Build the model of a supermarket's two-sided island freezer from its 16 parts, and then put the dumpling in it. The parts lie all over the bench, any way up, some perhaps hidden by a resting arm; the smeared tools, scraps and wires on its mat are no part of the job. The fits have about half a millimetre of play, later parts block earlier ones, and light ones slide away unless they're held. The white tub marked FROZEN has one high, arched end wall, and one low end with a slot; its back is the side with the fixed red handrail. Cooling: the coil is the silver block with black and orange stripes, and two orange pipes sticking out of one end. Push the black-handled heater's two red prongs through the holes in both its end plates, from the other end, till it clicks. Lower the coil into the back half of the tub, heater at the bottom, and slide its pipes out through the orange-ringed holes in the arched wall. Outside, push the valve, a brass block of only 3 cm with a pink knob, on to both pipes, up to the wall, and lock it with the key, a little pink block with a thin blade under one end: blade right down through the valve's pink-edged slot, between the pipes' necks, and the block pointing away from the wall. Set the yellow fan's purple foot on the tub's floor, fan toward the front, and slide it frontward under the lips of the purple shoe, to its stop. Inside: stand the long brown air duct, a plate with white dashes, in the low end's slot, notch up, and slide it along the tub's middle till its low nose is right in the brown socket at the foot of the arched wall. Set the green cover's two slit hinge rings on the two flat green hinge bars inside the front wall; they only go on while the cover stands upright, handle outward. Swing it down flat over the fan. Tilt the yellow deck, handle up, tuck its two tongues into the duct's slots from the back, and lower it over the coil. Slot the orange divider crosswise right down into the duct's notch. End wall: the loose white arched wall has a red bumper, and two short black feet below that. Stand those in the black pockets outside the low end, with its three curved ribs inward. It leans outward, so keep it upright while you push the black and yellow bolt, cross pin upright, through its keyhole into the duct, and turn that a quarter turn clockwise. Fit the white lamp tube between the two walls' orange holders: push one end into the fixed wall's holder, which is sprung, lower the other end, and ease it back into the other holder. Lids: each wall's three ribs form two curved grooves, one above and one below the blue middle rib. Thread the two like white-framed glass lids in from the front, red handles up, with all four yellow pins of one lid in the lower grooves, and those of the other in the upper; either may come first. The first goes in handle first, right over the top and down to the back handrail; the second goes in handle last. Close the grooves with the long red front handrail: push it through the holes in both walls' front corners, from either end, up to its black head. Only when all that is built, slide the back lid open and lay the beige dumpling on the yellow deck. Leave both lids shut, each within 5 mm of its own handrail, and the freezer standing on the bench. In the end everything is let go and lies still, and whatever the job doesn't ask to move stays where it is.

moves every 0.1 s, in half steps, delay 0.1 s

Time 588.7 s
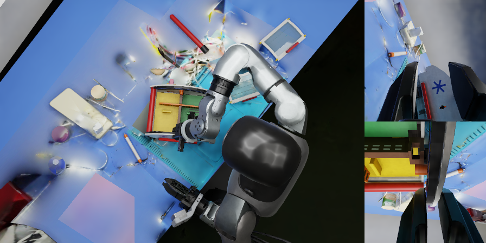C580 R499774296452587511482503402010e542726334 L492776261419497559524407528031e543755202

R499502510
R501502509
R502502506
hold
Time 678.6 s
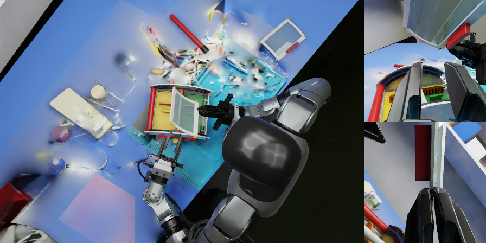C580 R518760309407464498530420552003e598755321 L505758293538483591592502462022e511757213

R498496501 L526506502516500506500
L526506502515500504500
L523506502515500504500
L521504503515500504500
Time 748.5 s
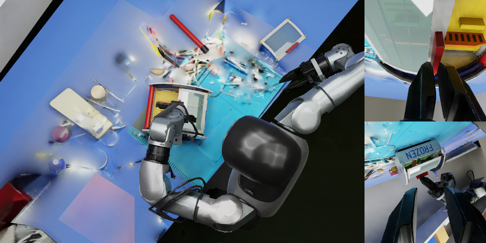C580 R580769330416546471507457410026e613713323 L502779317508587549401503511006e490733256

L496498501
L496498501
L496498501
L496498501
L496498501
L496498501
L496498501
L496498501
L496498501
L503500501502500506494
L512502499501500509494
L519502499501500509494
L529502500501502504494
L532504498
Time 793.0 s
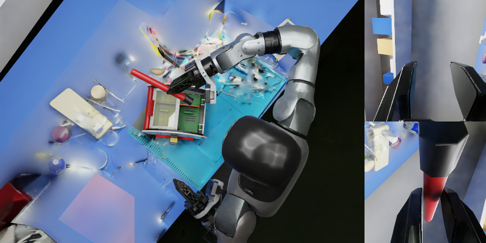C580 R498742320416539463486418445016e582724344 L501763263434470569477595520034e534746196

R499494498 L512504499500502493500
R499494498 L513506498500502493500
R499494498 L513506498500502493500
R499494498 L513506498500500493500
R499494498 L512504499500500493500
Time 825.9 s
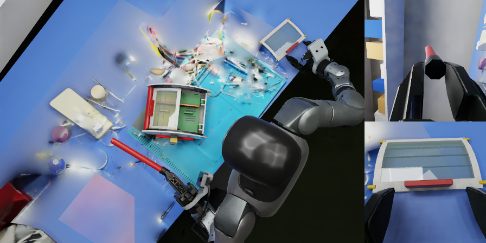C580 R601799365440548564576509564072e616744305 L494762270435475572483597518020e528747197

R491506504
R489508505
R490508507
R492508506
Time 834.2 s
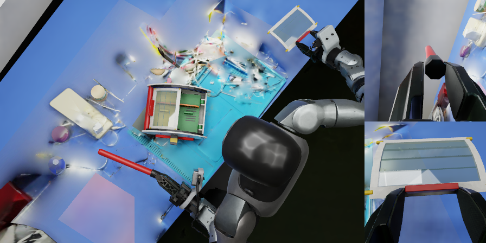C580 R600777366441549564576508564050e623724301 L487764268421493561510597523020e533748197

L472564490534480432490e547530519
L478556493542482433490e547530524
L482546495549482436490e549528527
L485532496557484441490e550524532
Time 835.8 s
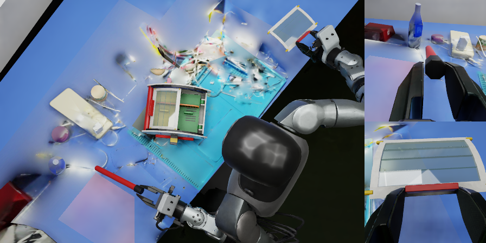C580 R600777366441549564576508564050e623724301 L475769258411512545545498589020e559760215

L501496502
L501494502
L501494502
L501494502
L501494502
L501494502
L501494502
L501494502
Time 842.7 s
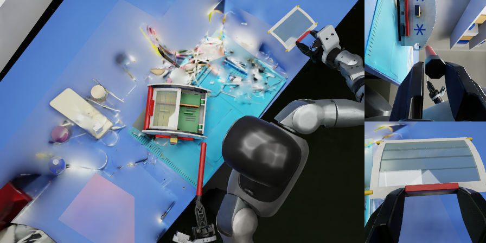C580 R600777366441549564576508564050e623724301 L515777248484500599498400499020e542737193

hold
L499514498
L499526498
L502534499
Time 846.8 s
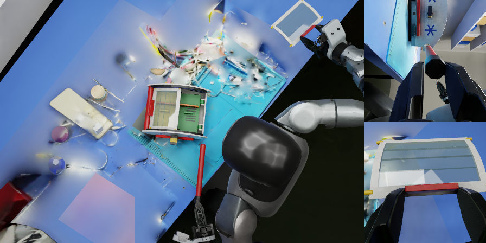C580 R600767365442549565576504564050e623715300 L515785248483500599497400499020e541743195

R483582463508488487490e502550499
R462586451509482489490e498554501
R441588436509476492490e497556502
R419584422508468497490e493558504
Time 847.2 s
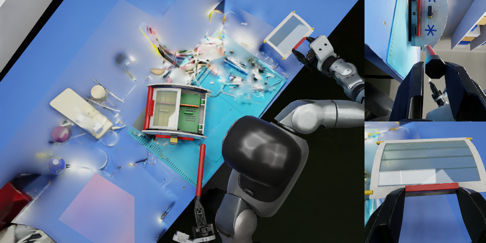C580 R597781360441548565572495569050e623724300 L515785248483500599497400499020e541743195

R397574407506462506490e489560505
R383562393504456514490e486560507
R373546378503452522490e481558508
R371528367502450528490e478556510
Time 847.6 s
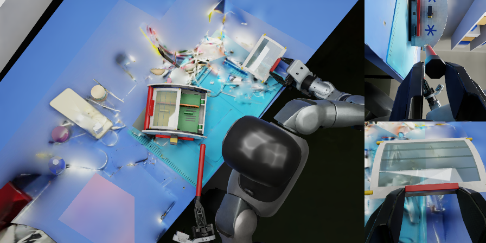C580 R579792346426542553556494582050e621734301 L515785248483500599497400499020e541743195

R379512357499450532490e478552510
R389496355496450537490e477546508
R405484357493452536490e477542508
R424476368492456534490e478534507
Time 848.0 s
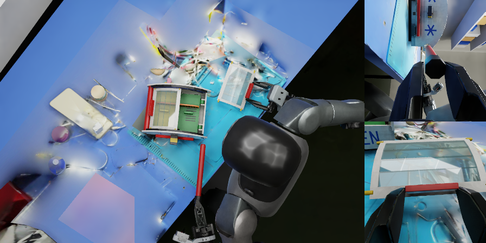C580 R560794326408525531533500595050e617743303 L515785248483500599497400499020e541743195

R441474383489462531490e481528508
R458476405489470524490e484522506
R475480430491478516490e491512504
R486488454492486510490e496506501
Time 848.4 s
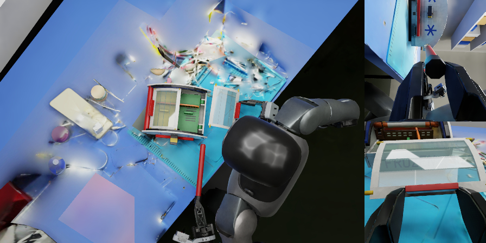C580 R551791311402512514515507599050e614748304 L515785248483500599497400499020e541743195

R490490471496490508490
R490492478496492505490
R493494478496494505490
R491494479496494505490
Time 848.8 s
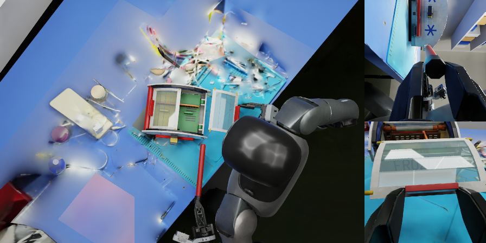C580 R550791309401510512512508599050e613748304 L515785248483500599497400499020e541743195

R493494478496494505490
R491492479496492505490
R491494479496492505490
R493494478498492504490
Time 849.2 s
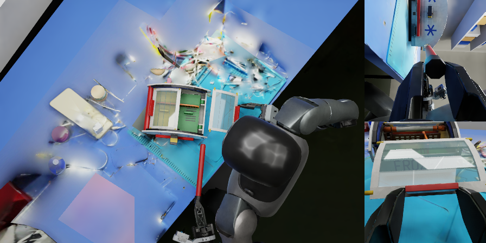C580 R550791309401509512512508599050e613748304 L515785248483500599497400499020e541743195

R494494480497494502490
R493494478495494503490
R493494478495494503490
R494496480497494502490
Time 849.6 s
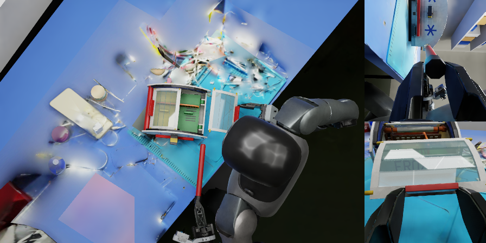C580 R550790309401509511512508599050e613748304 L515785248483500599497400499020e541743195

R494496480497494502490
R494496480495494503490
R494496484498494504490
R496496486
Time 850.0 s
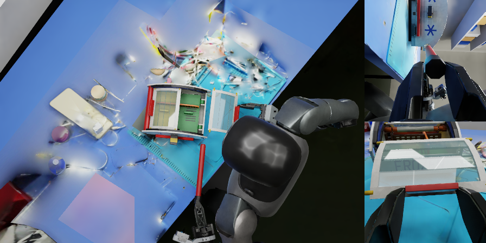C580 R550791309401510511512508599050e613748304 L515785248483500599497400499020e541743195

R495496489497496502490
R494494487
R494494487
R496496486
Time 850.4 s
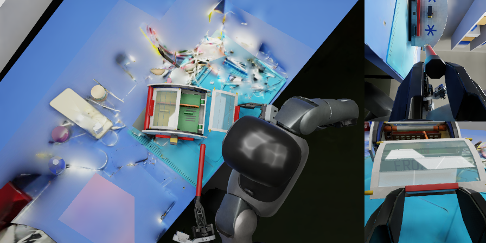C580 R550791309401510511512507599050e613748305 L515785248483500599497400499020e541743195

R496496486
R494496484
R494496484
R494496484
R494496484
R494496484
R494496484
R496496486
R496498491
R497498495
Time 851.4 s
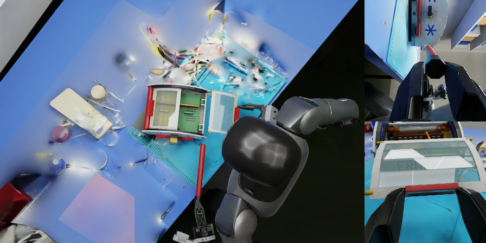C580 R550790308401509510511509599050e613748304 L515785248483500599497400499020e541743195

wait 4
R498498494506502501490
R497500492508506502490
R498500489511508502490
R499502491512508499490
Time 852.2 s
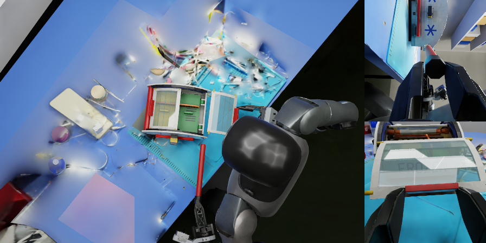C580 R549790307401507513513507599050e613749303 L515785248483500599497400499020e541743195

R502502492511506498490
R502502496506502498490
hold
hold
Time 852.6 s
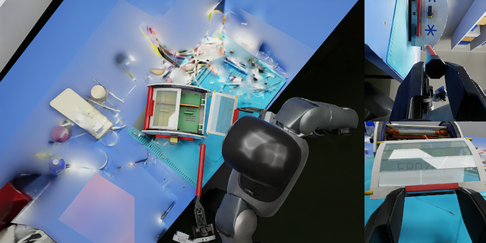C580 R549790307402507517517502599050e613750299 L515785248483500599497400499020e541743195

hold
hold
R497504499
R493508500
R493506500
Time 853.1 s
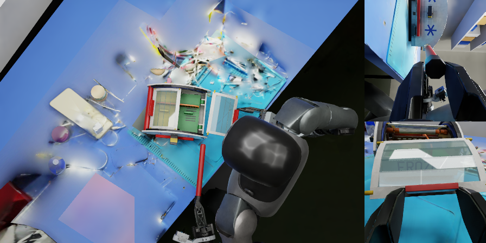C580 R549791307402507516517501599050e613750299 L515785248483500599497400499020e541743195

R494508499
R493510497
R494508499
R495506496
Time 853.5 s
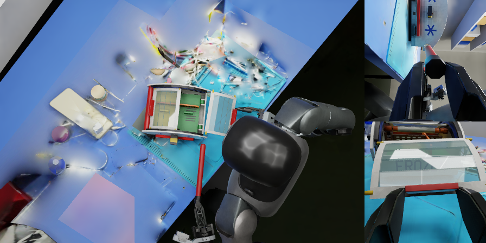C580 R548792307402507517517501599050e612751299 L515785248483500599497400499020e541743195

R494506494
R494508494
R494510494
R492510496
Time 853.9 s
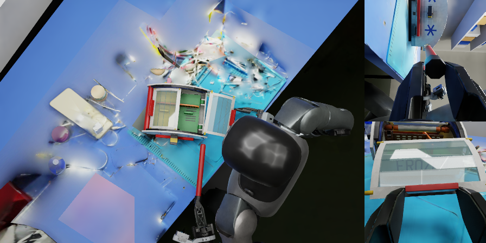C580 R547793307402507517517501599050e611752299 L515785248483500599497400499020e541743195

R492508496
R495506496
R495508496
R493508497497498499490
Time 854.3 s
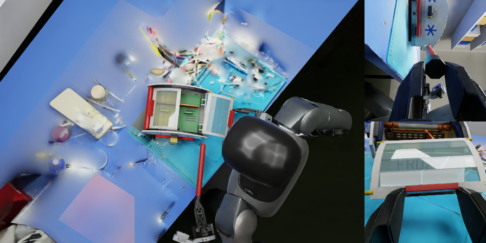C580 R546794307402507517517501599050e610753299 L515785248483500599497400499020e541743195

R493508497
R497506502491494501490
R500504507487490502490
R501500509484488501490
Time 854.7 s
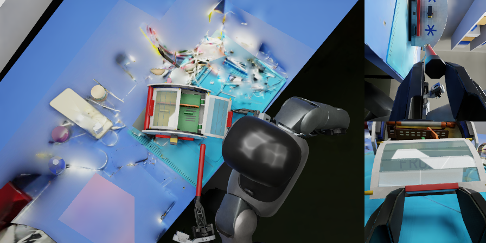C580 R545795306401507514515502599050e609754300 L515785248483500599497400499020e541743195

R503500505488494501490
R502500503493500500490
hold
hold
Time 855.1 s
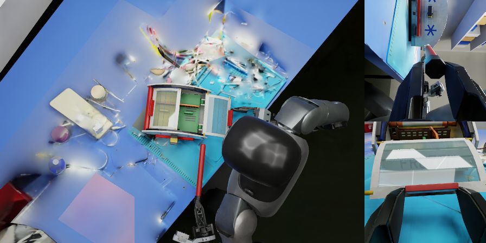C580 R546794307401507509509509599050e609754304 L515785248483500599497400499020e541743195

hold
hold
hold
hold
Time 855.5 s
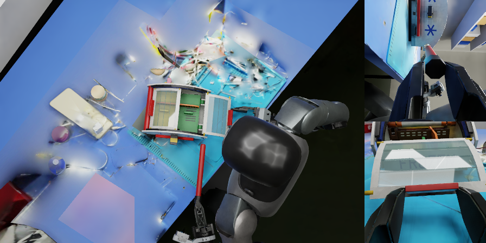C580 R546794307401507509510509599050e609754304 L515785248483500599497400499020e541743195

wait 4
R499500498
hold
hold
hold
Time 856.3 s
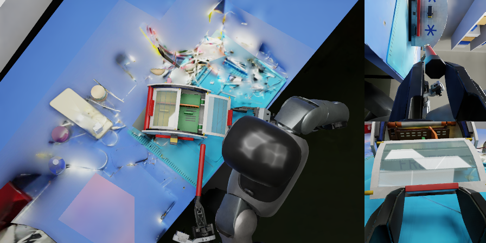C580 R545794307401507509510509599050e609754304 L515785248483500599497400499020e541743195

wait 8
R497498499
R494494499
R493492500
R491494501
R491494501
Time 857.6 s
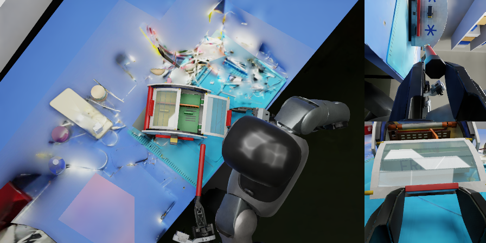C580 R544794307401507509510510599050e609753304 L515785248483500599497400499020e541743195

R491494501
R491492501
R488490503
R488490503
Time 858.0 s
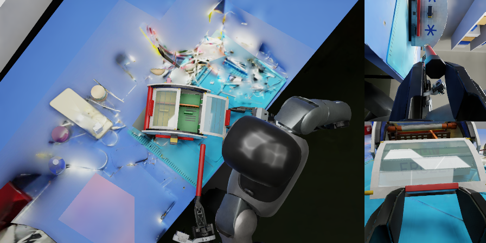C580 R543793307401508510511511599050e610753304 L515785248483500599497400499020e541743195

R489492502
R494494502
R497496502
hold
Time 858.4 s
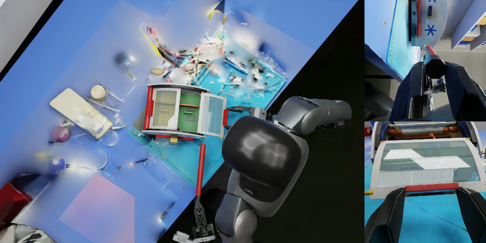C580 R542791307401507510510510599050e610752305 L515785248483500599497400499020e541743195

hold
hold
R494496502
R485490503
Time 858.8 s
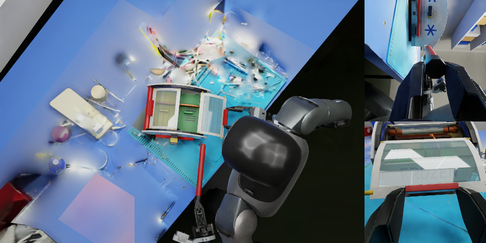C580 R541791307401507510510510599050e610752305 L515785248483500599497400499020e541743195

R481488503
R479486504
R481490503
R483492504
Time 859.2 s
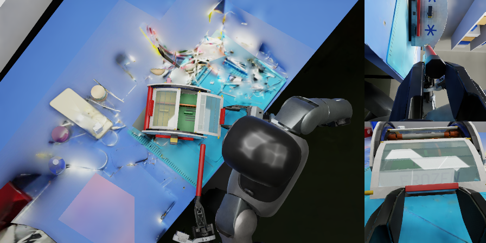C580 R539790307401508509510510599050e610752306 L515785248483500599497400499020e541743195

R485492503
R488494503
R488494503
R488494503
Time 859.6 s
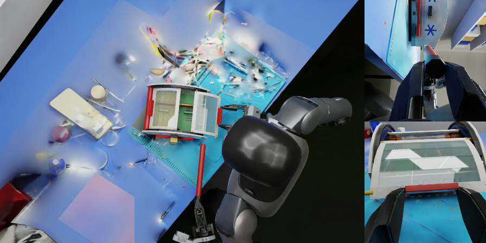C580 R537789308401508509510510599050e610752306 L515785248483500599497400499020e541743195

R488494503501498502490
R488494503
R488494503
R491496501
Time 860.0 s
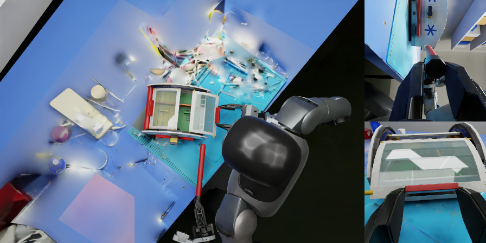C580 R535788308401507509509510599050e610752307 L515785248483500599497400499020e541743195

R492496503
R489496502
R488494503
R488496503
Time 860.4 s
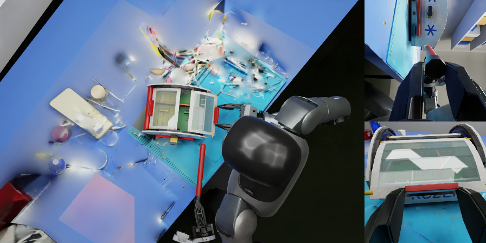C580 R534787308401507508509510599050e610752307 L515785248483500599497400499020e541743195

R488494503
R489496502
R492496503
R494496502
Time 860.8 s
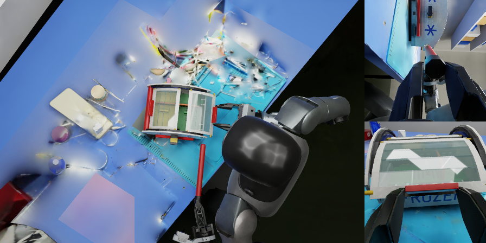C580 R533787308401507508509509599050e609752308 L515785248483500599497400499020e541743195

R496498501
R497498502
R497498502
R497498502
R497498502
R497498502
R497498502
hold
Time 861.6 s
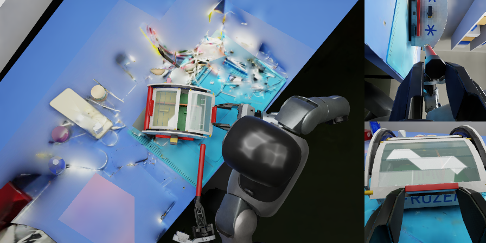C580 R532787308401507508509509599050e609752308 L515785248483500599497400499020e541743195

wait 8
R496498501
R491498501
R488496501
R487496502
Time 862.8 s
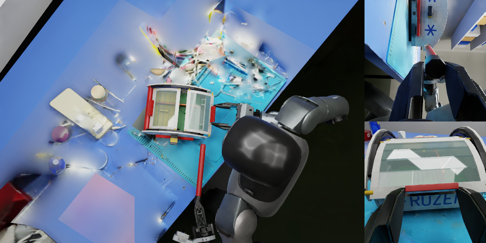C580 R531787309401507508509509599050e609753308 L515785248483500599497400499020e541743195

R487496502
R487498502
R491498501
R493498500
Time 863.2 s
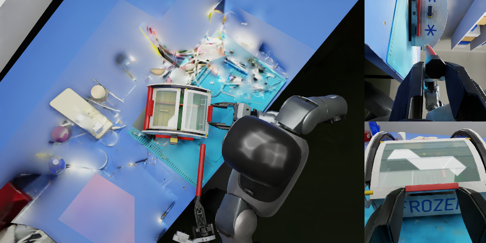C580 R529786309401507508509509599050e608753309 L515785248483500599497400499020e541743195

R491498501
R491498501
R490498499499500498490
R488494501499500496490
